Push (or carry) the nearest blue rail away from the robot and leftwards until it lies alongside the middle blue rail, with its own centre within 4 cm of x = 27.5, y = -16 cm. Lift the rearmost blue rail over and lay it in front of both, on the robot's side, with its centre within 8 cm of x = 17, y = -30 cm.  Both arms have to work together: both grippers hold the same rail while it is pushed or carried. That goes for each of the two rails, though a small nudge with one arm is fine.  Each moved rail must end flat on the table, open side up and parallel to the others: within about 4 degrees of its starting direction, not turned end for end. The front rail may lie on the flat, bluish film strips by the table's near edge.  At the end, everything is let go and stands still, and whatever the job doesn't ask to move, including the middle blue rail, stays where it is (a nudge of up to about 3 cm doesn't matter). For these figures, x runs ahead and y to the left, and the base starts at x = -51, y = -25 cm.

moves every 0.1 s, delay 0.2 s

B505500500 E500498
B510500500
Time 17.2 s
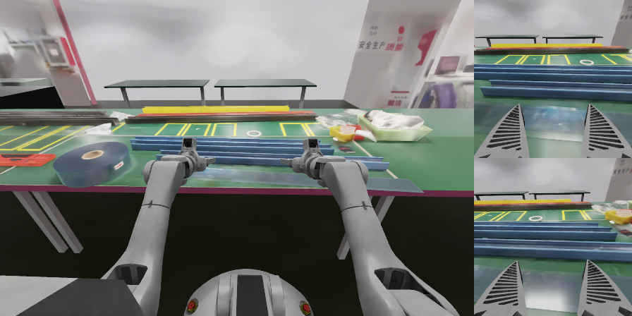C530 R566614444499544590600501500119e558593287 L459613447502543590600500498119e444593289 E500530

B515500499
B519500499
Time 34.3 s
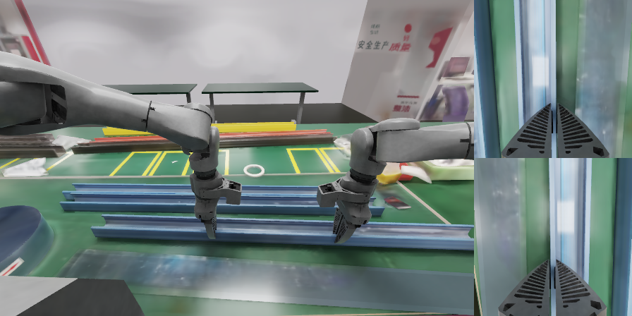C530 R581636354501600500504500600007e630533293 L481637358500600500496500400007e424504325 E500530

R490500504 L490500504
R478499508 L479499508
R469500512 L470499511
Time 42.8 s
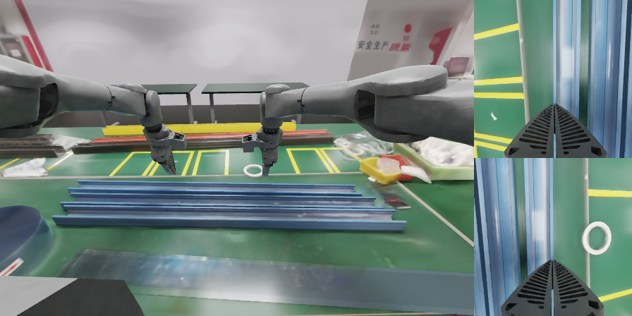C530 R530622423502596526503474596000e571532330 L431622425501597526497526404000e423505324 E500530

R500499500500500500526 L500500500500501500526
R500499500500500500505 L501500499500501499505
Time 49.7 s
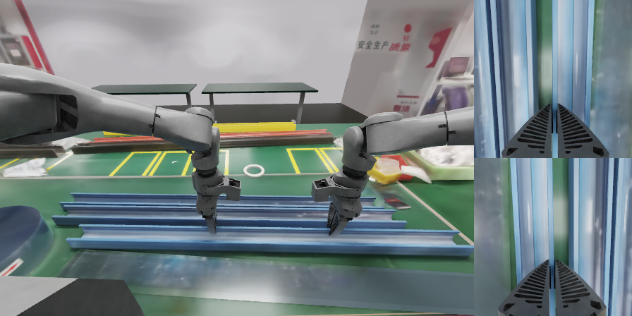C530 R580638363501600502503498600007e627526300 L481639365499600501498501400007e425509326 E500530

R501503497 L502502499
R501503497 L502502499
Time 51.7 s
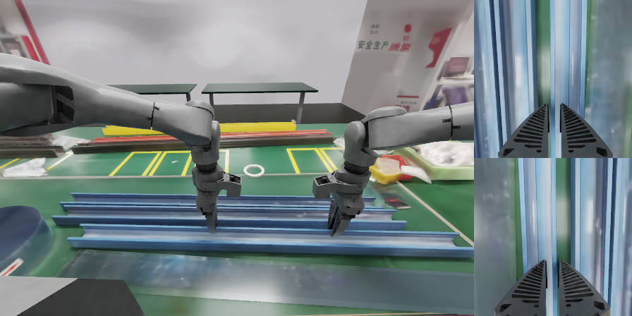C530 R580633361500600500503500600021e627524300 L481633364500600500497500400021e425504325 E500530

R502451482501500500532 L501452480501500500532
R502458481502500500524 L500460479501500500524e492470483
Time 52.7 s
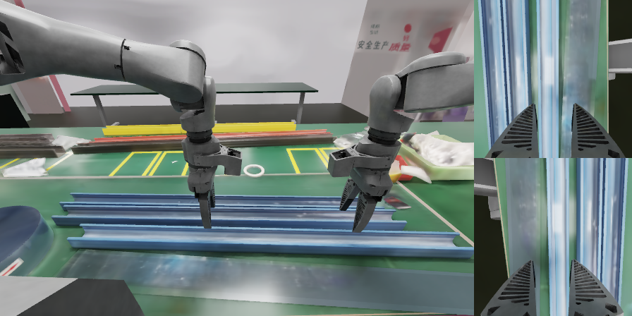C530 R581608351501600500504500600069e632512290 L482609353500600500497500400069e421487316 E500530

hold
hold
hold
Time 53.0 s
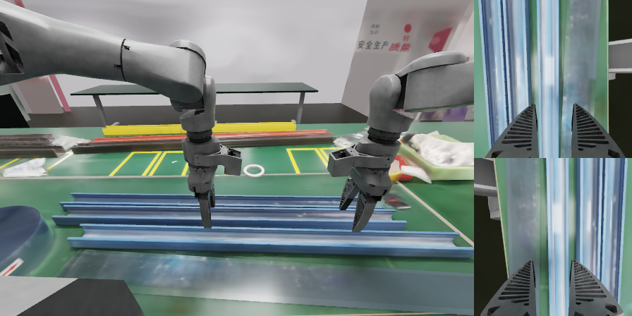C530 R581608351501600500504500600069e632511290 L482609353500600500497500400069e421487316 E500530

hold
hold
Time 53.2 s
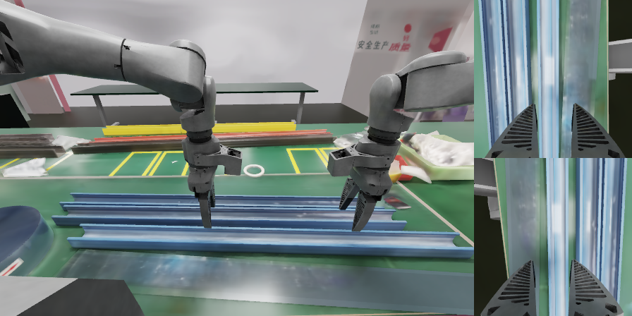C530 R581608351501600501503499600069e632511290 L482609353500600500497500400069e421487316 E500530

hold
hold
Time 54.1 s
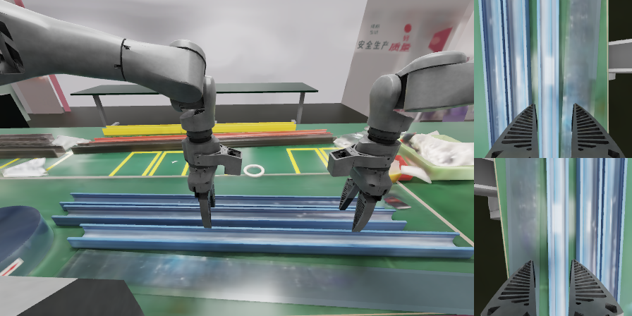C530 R581608351501600500503500600069e632511290 L482609353500600500497500400069e421487316 E500530

done
